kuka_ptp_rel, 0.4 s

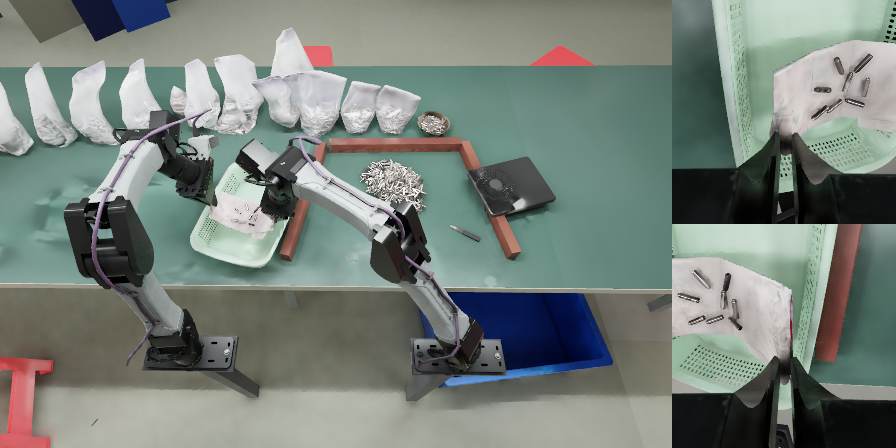R joints 55 133 133 -68 11 67, 301 118 129, 36 18 -92, -20 -94 -26, 8. L joints 5 102 84 -60 21 14, 345 284 123, 23 -35 -91, -24 -93 29, 8. Camera -189 -48 943, 50 2 -87, 2 -100 -2

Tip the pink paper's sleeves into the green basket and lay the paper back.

R: PTP_REL {A1 3.23, A2 -2.14, A3 -8.58, A4 9.32, A5 9.05, A6 -0.74}
R: GRIP(0.0)
L: PTP_REL {A1 2.32, A2 -5.90, A3 -11.62, A4 13.53, A5 3.90, A6 1.44}
L: GRIP(0.0)
